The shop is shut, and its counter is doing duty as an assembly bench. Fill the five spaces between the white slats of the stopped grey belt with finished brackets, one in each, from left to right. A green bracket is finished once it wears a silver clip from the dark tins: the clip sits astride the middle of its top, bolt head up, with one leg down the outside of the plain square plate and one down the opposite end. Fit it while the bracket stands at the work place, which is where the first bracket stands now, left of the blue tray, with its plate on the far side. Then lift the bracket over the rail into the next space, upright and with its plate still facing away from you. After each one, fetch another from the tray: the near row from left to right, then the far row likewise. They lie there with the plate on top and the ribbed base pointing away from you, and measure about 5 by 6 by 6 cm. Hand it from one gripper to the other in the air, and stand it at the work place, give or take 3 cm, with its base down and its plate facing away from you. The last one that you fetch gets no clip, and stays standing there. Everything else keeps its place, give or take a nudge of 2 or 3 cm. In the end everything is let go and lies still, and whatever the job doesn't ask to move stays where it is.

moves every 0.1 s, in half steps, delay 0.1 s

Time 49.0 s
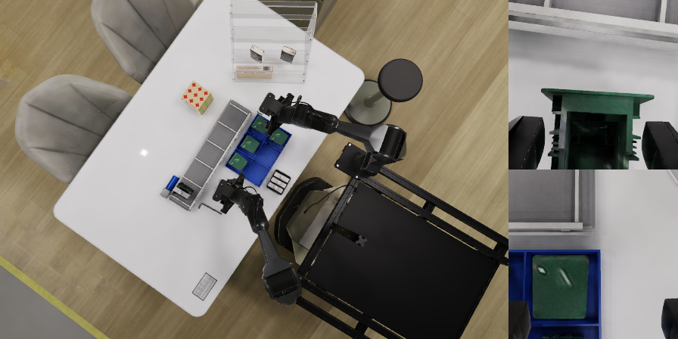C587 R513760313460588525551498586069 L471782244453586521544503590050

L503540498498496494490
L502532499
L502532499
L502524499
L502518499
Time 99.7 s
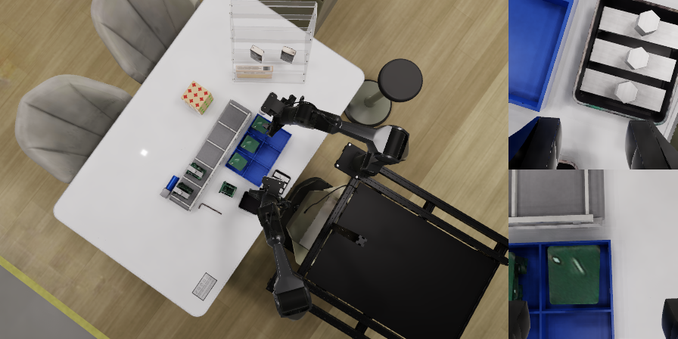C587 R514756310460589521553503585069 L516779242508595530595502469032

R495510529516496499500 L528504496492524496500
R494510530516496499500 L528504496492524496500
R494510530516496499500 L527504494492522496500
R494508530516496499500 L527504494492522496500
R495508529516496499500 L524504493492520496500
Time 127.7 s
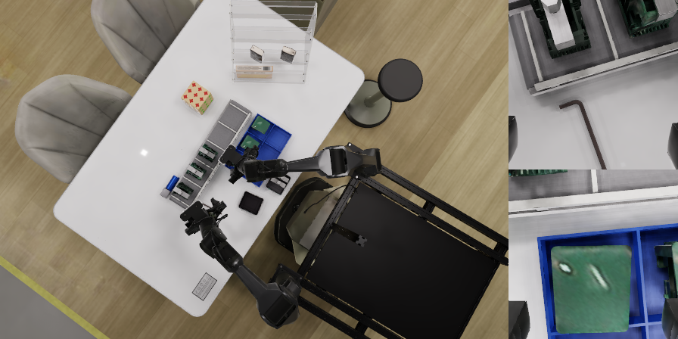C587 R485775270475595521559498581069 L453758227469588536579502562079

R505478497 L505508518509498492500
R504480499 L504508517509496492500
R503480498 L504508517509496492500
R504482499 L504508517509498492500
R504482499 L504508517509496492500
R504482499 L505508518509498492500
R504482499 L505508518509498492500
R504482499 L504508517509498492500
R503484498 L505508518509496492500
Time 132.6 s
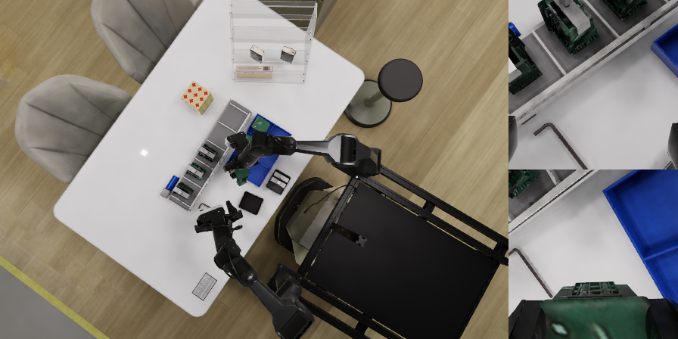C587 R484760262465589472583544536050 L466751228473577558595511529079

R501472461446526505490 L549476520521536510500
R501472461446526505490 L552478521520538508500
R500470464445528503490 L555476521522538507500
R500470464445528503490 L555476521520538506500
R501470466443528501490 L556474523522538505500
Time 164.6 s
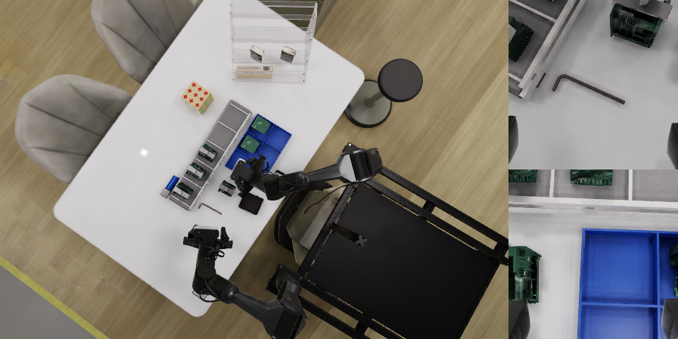C587 R488762258455586525547499588069 L460754210494585552598514489079

R473488434505502504500 L516508502502504492500
R476488442 L516508502502504492500
R481488453503502505500 L517508503502504492500
R486484464 L517508503502502492500
R490482478505504504500 L517508503502502492500
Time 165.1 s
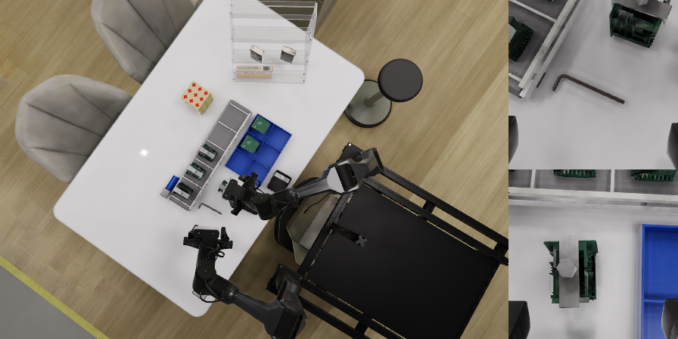C587 R482764243454585524546500589069 L460754210494585552598514489079

R495488489504504502500 L517508503502502492500
R501494497504504502500 L517508503500504493500
R501496502 L517508503500504493500
R500496500505502504500 L517508503502504492500
R499496498505500504500 L516508502502504492500
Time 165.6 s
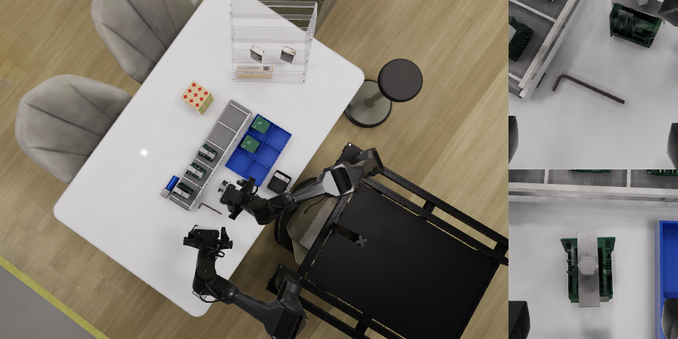C587 R480766240454585524546500589069 L460754210494585552598514489079

R499498498505500504500 L516508502500504493500
R501500497 L517508503502502492500
R503496501 L517508503502502492500
R502490503 L517508503500504493500
R503484505 L517508503500504493500
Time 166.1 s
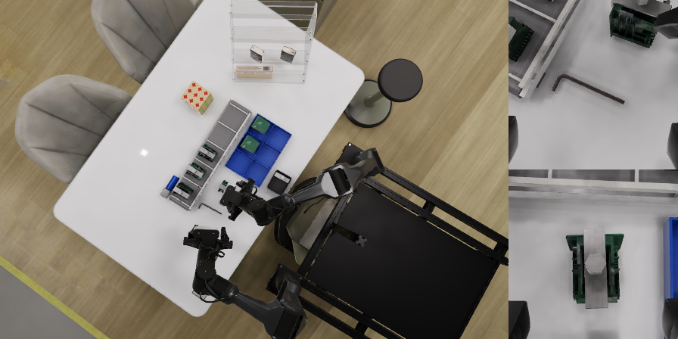C587 R479769239454585524546500589069 L460754210494585552598514489079

R503482505507500503500 L517508503502504492500
R503482505507500503500 L516508502500504493500
R503482505 L517508503500504493500
R503480505 L517508503502502492500
R503480505 L516508502502504492500
R503482505 L516508502500504493500
R503482505 L517508503500504493500
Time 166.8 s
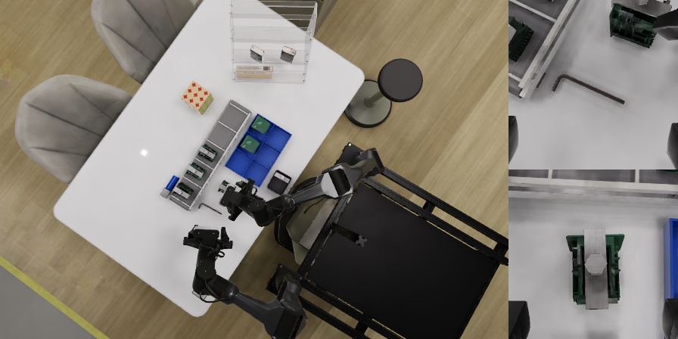C587 R479769239453585525546499589069 L460754210494585552598514489079

R503482505 L517508503502502492500
R503482505 L517508503502502492500
R504482507 L517508503500504493500
R504482507 L517508503500504493500
R503484505 L517508503500504493500
R505484504 L516508502500504493500
R505484504 L516508502500502493500
R505484504 L513508501500502493500
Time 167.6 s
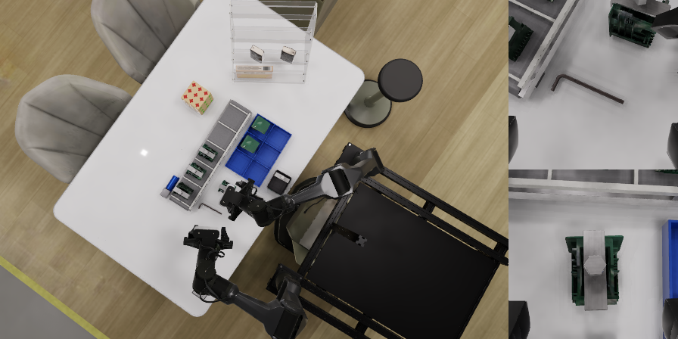C587 R479769239453585525546499589069 L460754210494585552598514489079

R503486505 L513508501500502493500
R503484505 L513508501500502493500
R503484505 L511508502501502494500
R503486505 L511508502501502494500
R503484505 L511506502501502494500
R503484505 L508504502
R503484505 L508504502
R503484505 L508504502
R503484505 L508504504
R502486503 L508504504
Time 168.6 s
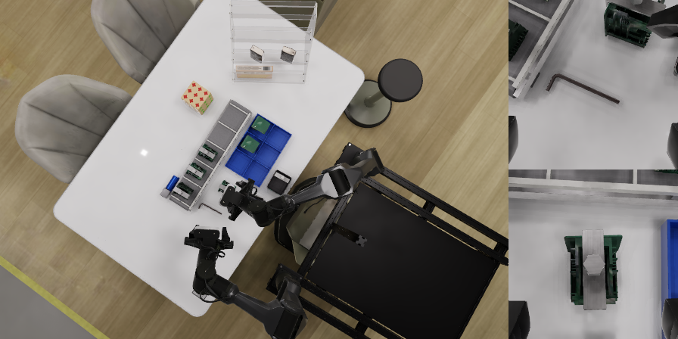C587 R479769239453585526546498589069 L461754210496585552599512489079

R501486502 L507504503
R500490500 L506504501
R500492500 L506506501
R500492500 L506506501
R500492500 L506504501
R500492500 L506504501
R500492500 L506504501
R500492500 L506504501
R500494500 L504504502
R500492500 L506504501
R500492500 L503504501
R500492500 L503504501
R500492500 L503502501
R491512508497502502500 L504502502
R481534518 L503504501
R472554519494502502500 L503502501
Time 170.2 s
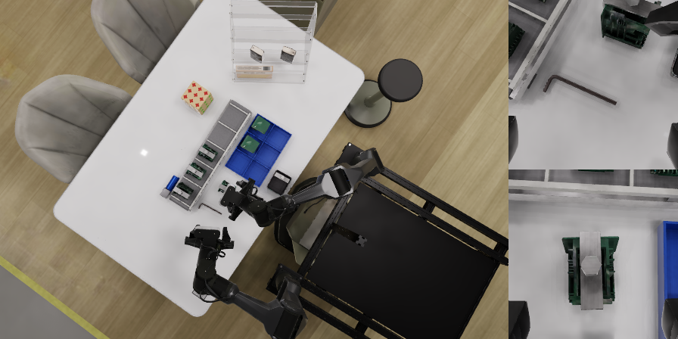C587 R479768239453584526546498589069 L462754210496585552599511489079

R467572519493502500500
R469576518494502499500 L503502501
R470570513 L503502501
R471560510 L503502501
R471550510 L504502502
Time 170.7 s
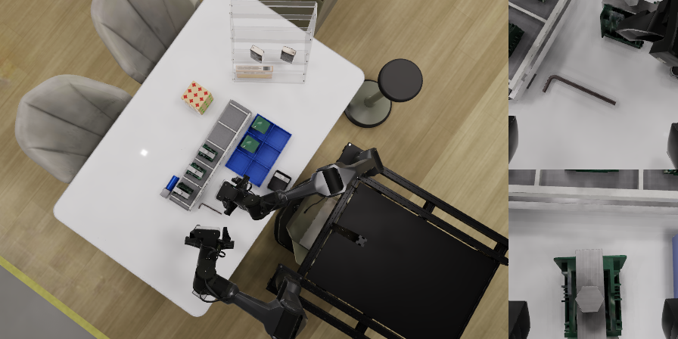C587 R474779243452584525547500589069 L462754210497585552599511488079

R471540510 L501502502
R473534510
R480524506
R488514503
R493506500497498502465
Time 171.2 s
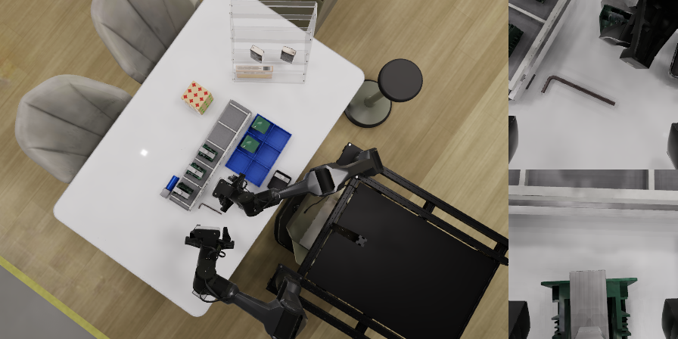C587 R470786245453585525547500588069 L462754210497585552599511488079

R494502499497498502465
R494502499497498502479
R497504499496500501486
R497504499496500501486
R498504501496500501486
R501480502
R504456502
R503422501
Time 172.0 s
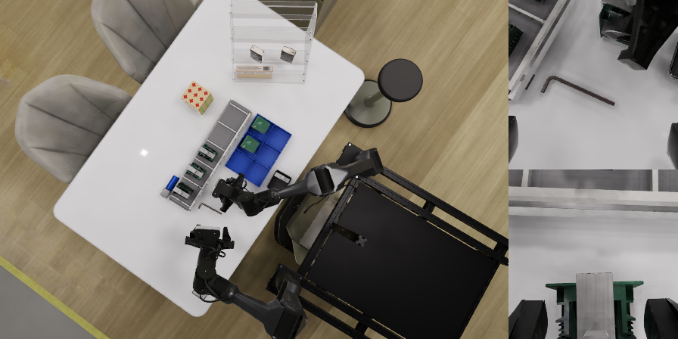C587 R470786245453585524547500588050 L462754210497585552599511488079

R502390499
R508392523
R519410550496502501490
R518446574
R518476589497504502490
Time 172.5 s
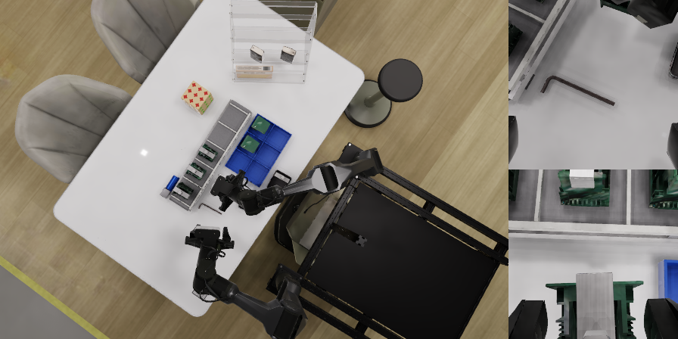C587 R471769248453585524547501588050 L462754210497585552599511488079

R513494578
R510500573496504505490
R510498573496502505490
R510496570496502505490
R511494567496502505490
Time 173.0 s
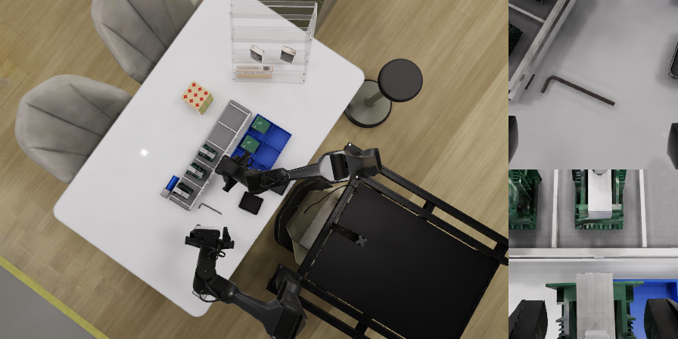C587 R475768266455585527551500586050 L462754210497585552599511488079

R508494559496502505490
R506496549495502503490
R504498538495502503490
R502500528495500503490
R500500519495500503490
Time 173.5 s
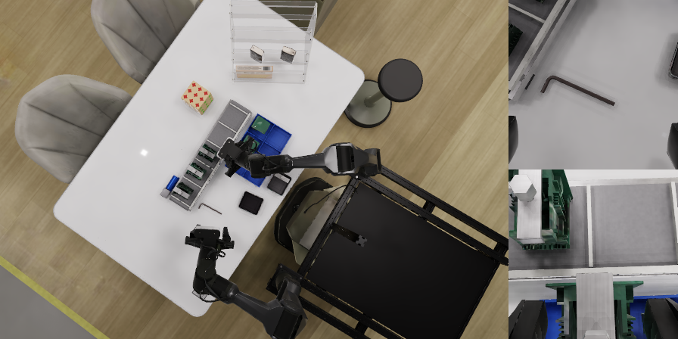C587 R478767278456585528553500585050 L462754210497585552599511488079

R498500516496500505490
R498500516496500505490
R498500516496500505490
R498498516495500503490
R498498516495500503490
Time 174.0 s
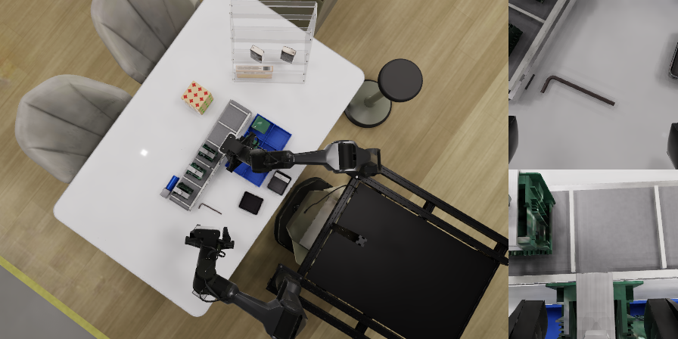C587 R479767282456585529554500584050 L462754210497585552599511488079

R498498511495498503490
R496500505493498504490
R494500499494498506490
R493500497494500506490
R492502496496500505490
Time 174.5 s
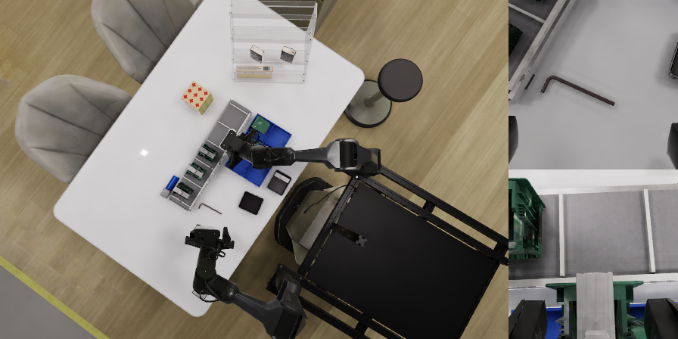C587 R480767285456585529554500584050 L462754210497585552599511488079

R492500496495500503490
R492500496495500503490
R492500496496500505490
R492500496496500505490
R492500496495500503490
R492500496495500503490
R492500496495500503490
R492500496496500505490
R492500496496500505490
R478508510495500503490
R465518523494500502490
R447520542
R437524554494498502490
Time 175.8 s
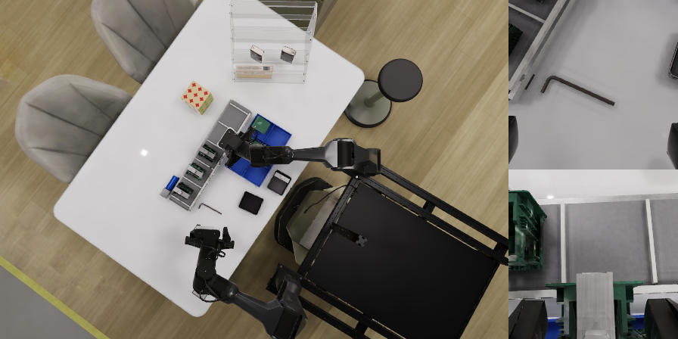C587 R477767287455585529554500584050 L462754210497585552599511488079

R448520541495498503490
R445516541495496503490
R439510542494496506490
R447506532494496506490
R463520524494496506490
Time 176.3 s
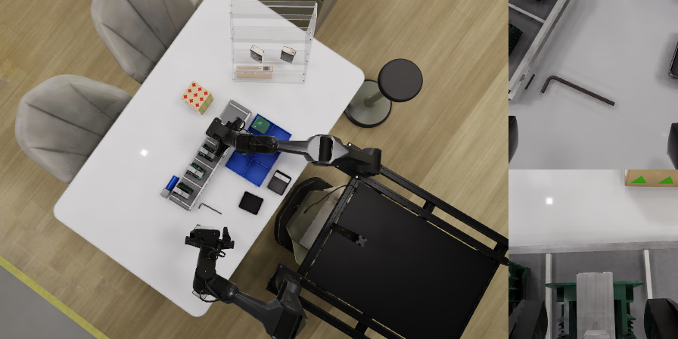C587 R466772297455585528553500585050 L462754210497585552599510488079

R473534513496496508490
R479532504497498509490
R479528502498498511490
R484522501496500512490
R486516500497500509490
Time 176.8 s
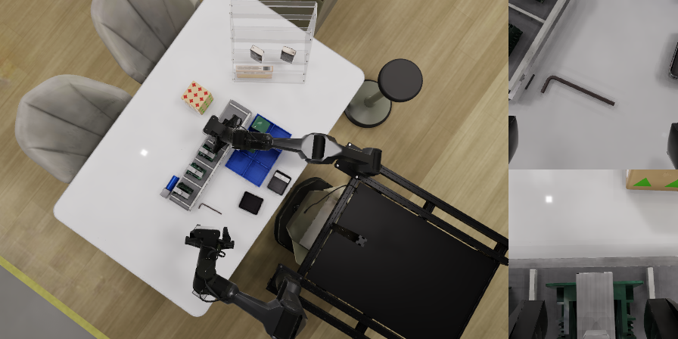C587 R463780300455585527552500585050 L462754210497585552599510488079

R488516500496500508490
R493524500494502506490
R493522500494502506490
R493522500496500505490
R493522500495500503514
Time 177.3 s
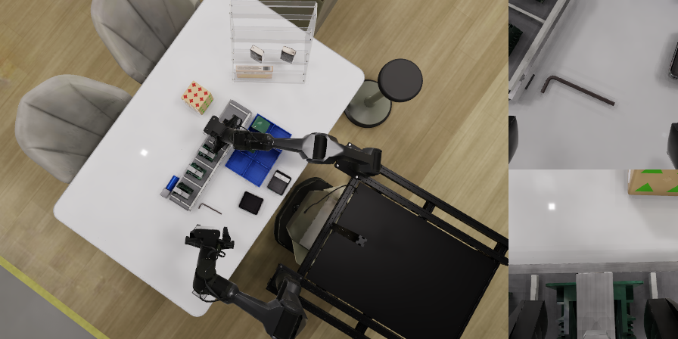C587 R462780300453584528552501585050 L462754210497585552599510488079

R492522498495500503514
R493522500495502503510
R493512500495502503500
R491502501494502506500
R490498499496500508500
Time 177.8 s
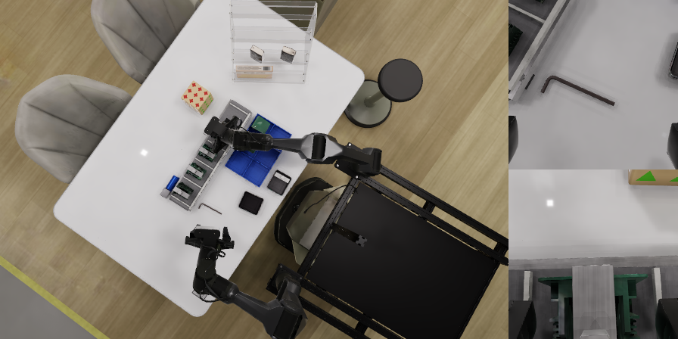C587 R463783300454584528553501585062 L462754210497585552599510488079

R503476486496500505500
R517456475496498505500
R535432465495500503500
R546414460495500503500
R560436456492500498507
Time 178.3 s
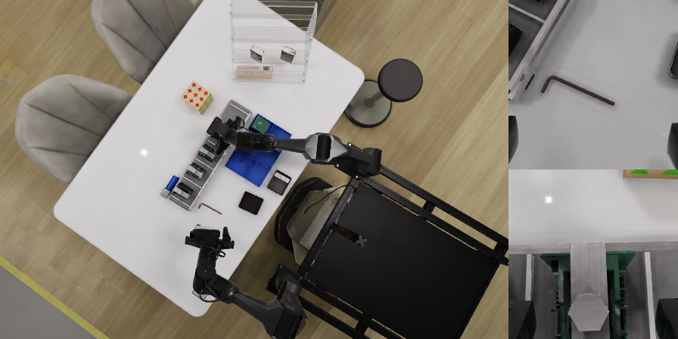C587 R467778298455585528552500585062 L462754210497585552599510488079

R571466458487500492507
R573492462485500488500
R574512463483502485500
R571520465483502485500
R562522466484502487500
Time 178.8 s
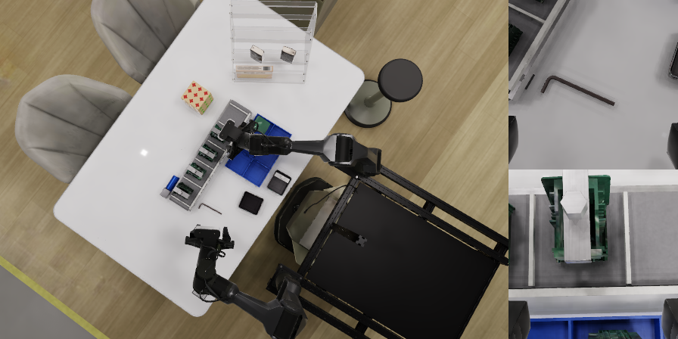C587 R481770292461589524552500585069 L462754210497585552599510488079

R551522469485502488500
R536520474486502493500
R531520477487502492500
R526520478488500493500
R525520479488500493500
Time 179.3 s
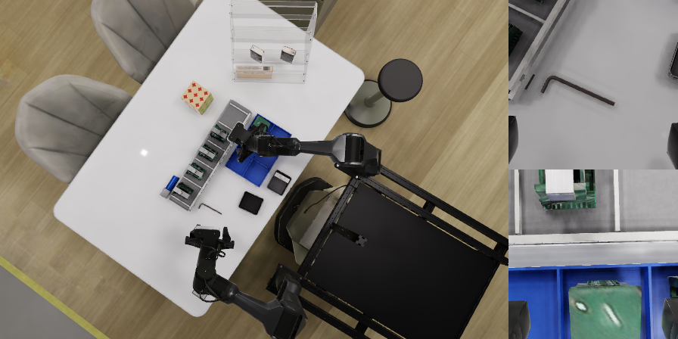C587 R491771289467592521553500585069 L462754210497585552599510488079

R523520480488500493500
R520520480488500493500
R519522482490500492500
R519522482490500492500
R518522483491500494500
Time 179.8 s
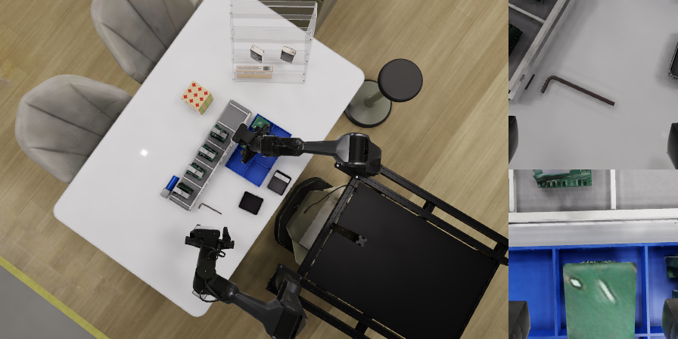C587 R494772288470593519553500585069 L462754210497585552599510488079

R513520484491500494500
R507518486492502496500
R505518485491502497500
R505518485491502497500
R503518486491502497500
R503520486491502497500
R504518488492500496500
R504518488493500497500
R503520486493500497500
R503518486492502498500
R503518486492502498500
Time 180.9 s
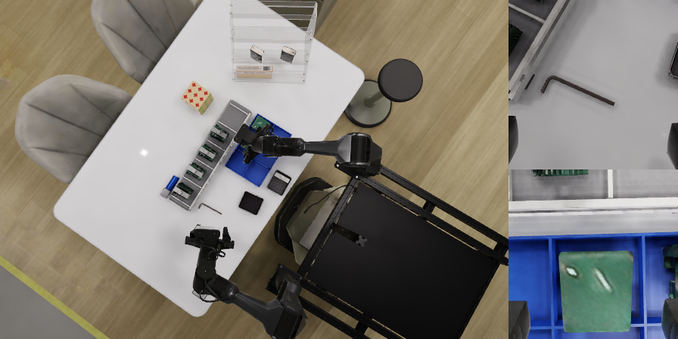C587 R496772287471594518553500585069 L462754210497585552599510488079

R501518487492502498500
R501518487492502498500
R501518487492502498500
R492540496492502498500
R483562504492504498500
R479574509494504499500
R480584513493506497500
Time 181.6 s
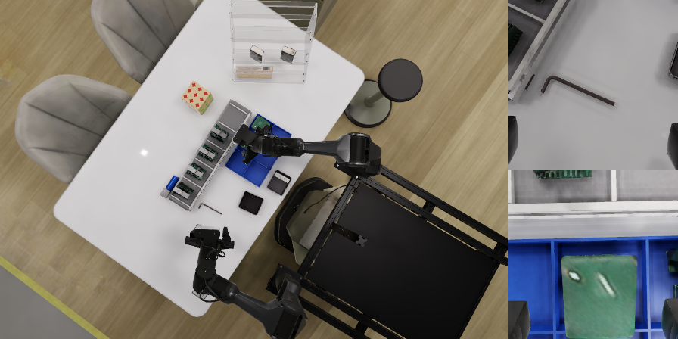C587 R495774287470594518552501585069 L462754210497585552599510488079

R484580513493506497500
R486570512493506497500
R490562507494504499500
R492558506494504499500
R495544503494504499500
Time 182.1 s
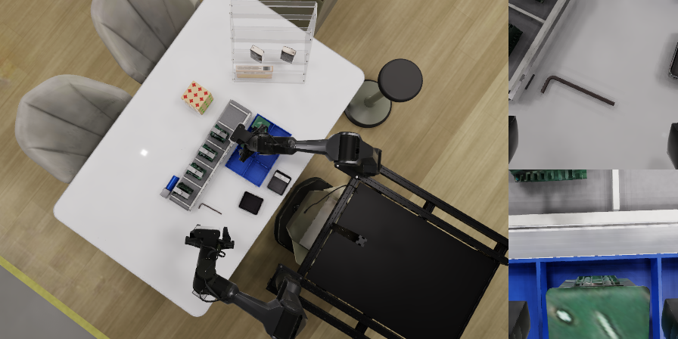C587 R492784290470594518553501585069 L462754210497585552599510488079

R498536501493504497500
R502528499493504497466
R502524499494504499466
R501524497494504499479
R501524497494504499486
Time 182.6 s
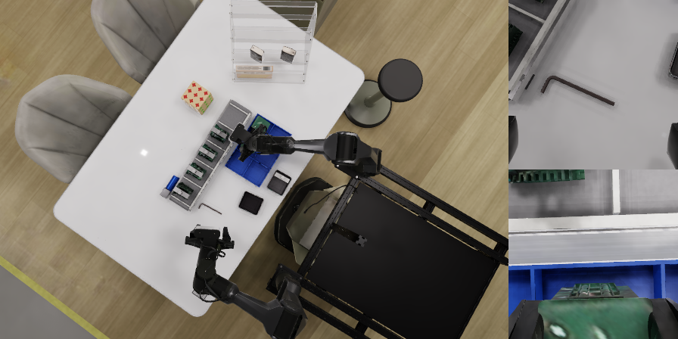C587 R491786291470594518554501584050 L462754210497585552599510488079

R502524496493504497486
R502524496493504497486
R501496494493502497490
R502466492492502498490
R500440493493502500490
R499422491493502500490
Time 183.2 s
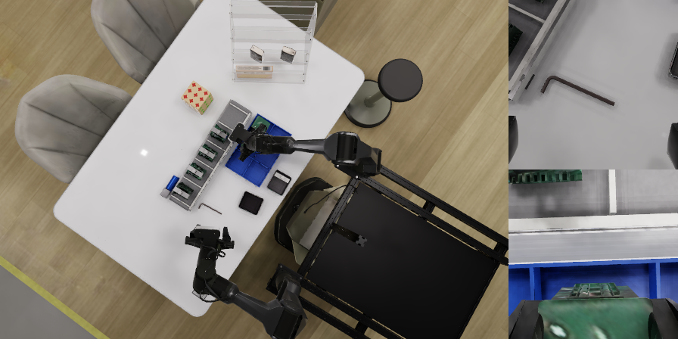C587 R492784291472594518554500584050 L462754210497585552599510488079

R498426489492502503490
R497430478481506500490
R497432466473512499490
R499456455462518496490
R500484450455522496490
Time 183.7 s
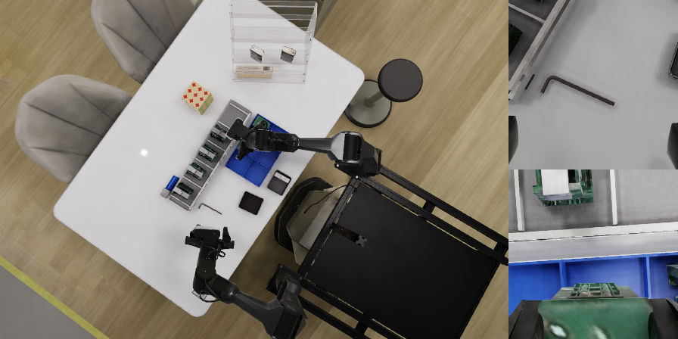C587 R490766289471595514557505582050 L462754210497585552599510488079

R500500445451526499490
R497500445448528501490
R494496444447528504490
R493492442447528504490
R494488440447528504490
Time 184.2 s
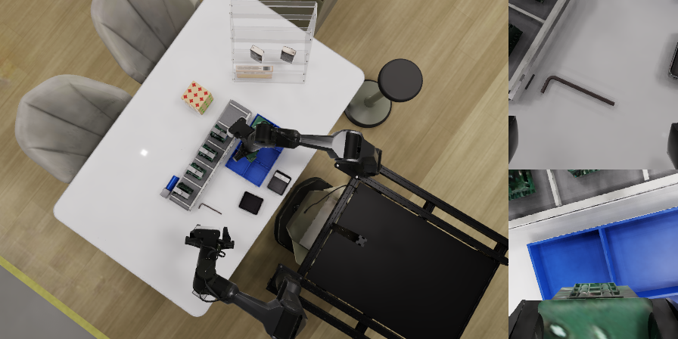C587 R491763281471596495570524567050 L462754210497585552599510488079

R495486438446528502490
R495484438445526500490
R495484438444526499490
R493484438443526497490
R493482438442526495490
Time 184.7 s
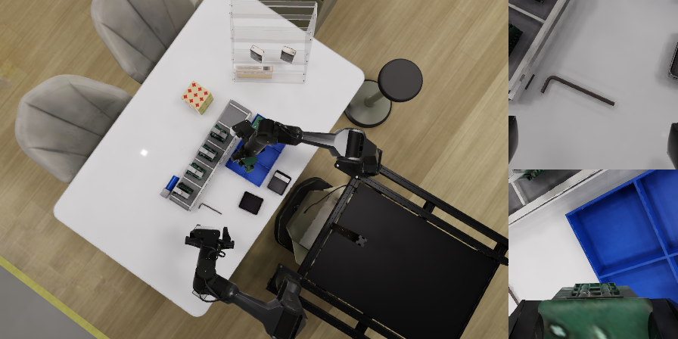C587 R490760273468592475580540545050 L462754210497585552599510488079

R491480439441528498490 L512490511506504506500
R489478440441530501490 L524480522511508509500
R486476439442530502490 L541466533519514514500
R485474441442530502490 L554454541525518520500
R486474442442530502490 L560448544528520520500
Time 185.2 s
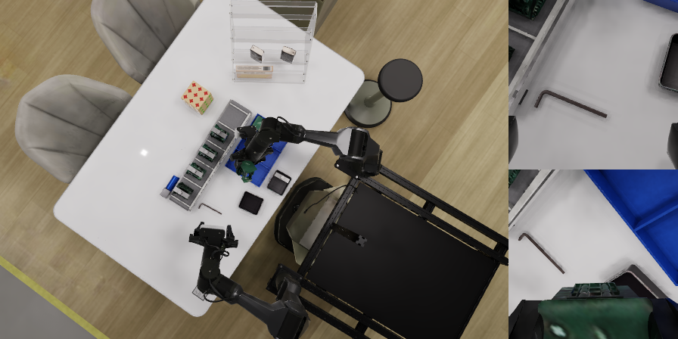C587 R490757265463583458586547518050 L467753213498582557598514484079

R487474444441530501490 L564446546530520521500
R486476457453524502490 L544458533522514515500
R486476457452524500490 L544460533522514515500
R487476456452524500490 L545460535522514515500
R489476457455520501490 L540464531520512513500
